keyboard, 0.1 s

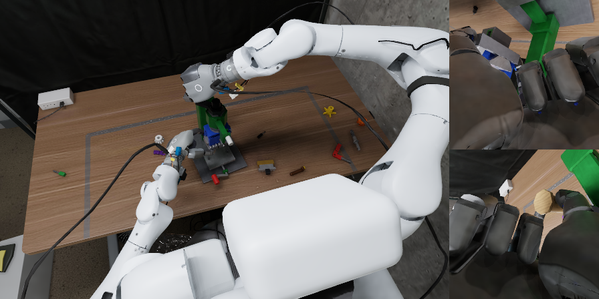R -82 612 610, -19 57 80, 97 0 23, 16, tips -59 -151 230, -57 -177 231, -30 -144 134, -9 -147 131, 10 -154 122. L -61 840 557, 60 76 27, -44 3 90, 56, tips -67 136 225, -68 208 227, -30 153 127, -9 155 124, 10 161 115. Camera 993, 0 84 54, 100 0 0

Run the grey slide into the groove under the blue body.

R> x11 L> d2 w1 x43
